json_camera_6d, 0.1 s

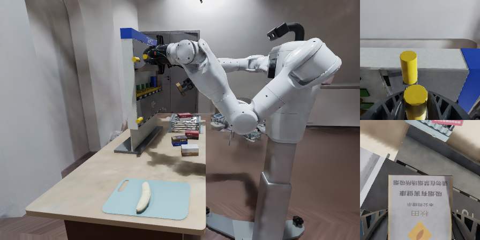R 8 -216 1289, -77 62 12, 26 48 -84, 55. L -146 -276 807, -77 -17 62, 0 -96 -27, 20. Camera 447, 0 -96 -27
{"right": {"position": [0.008, -0.216, 1.289], "rotation": [0.581, 0.617, 0.531, 0.258, 0.479, -0.839], "gripper": 0.055}, "left": {"position": [-0.146, -0.276, 0.807], "rotation": [-0.643, 0.204, -0.738, -0.001, -0.964, -0.266], "gripper": 0.020}}

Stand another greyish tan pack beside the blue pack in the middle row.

{"right": {"position": [-0.003, -0.219, 1.269], "rotation": [0.556, 0.656, 0.510, 0.231, 0.468, -0.853], "gripper": 0.048}, "left": {"position": [-0.147, -0.276, 0.807], "rotation": [-0.642, 0.206, -0.738, -0.001, -0.964, -0.268], "gripper": 0.016}}
